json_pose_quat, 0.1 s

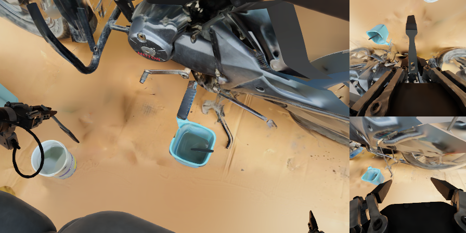R 290 -335 375, 77 20 -61, 24 -97 -1, 101. L 270 429 395, 55 -24 -80, 15 97 -18, 20. Camera 113 10 1214, 31 12 -94, 37 -93 0
{"right": {"position": [0.290, -0.335, 0.375], "rotation": [0.060, -0.890, -0.107, -0.440], "gripper": 0.101}, "left": {"position": [0.270, 0.429, 0.395], "rotation": [0.293, 0.046, 0.948, -0.112], "gripper": 0.020}}

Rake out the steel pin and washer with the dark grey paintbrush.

{"left": {"position": [0.314, 0.388, 0.367], "rotation": [0.378, 0.080, 0.912, -0.136], "gripper": 0.000}}
